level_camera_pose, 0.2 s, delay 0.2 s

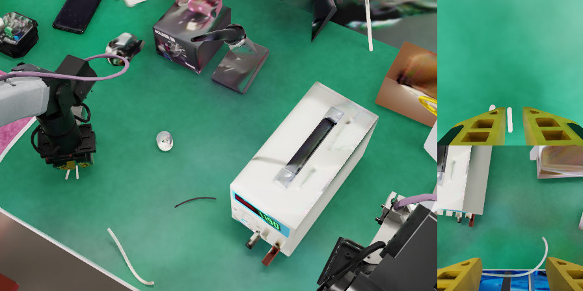R 182 635 171, 24 87 43, 87 0 -49, 52. L -274 930 470, 1 100 -5, 99 0 17, 14. Camera 947, 0 88 48, 100 0 0
R545659293524587543587500451052 L432733368501600495599500517014

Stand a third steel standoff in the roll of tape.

L432732368501600497599500517013
